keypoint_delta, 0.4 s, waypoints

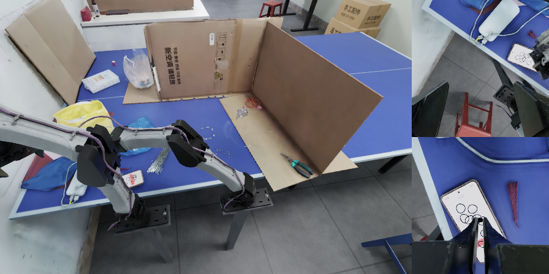R -404 708 436, -57 82 4, 7 0 100, 7. L -526 463 315, -38 84 39, 71 -1 71, 87. Camera 793, 0 75 67, 100 0 0

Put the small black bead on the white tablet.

R478525485506503497503503486 L500500500
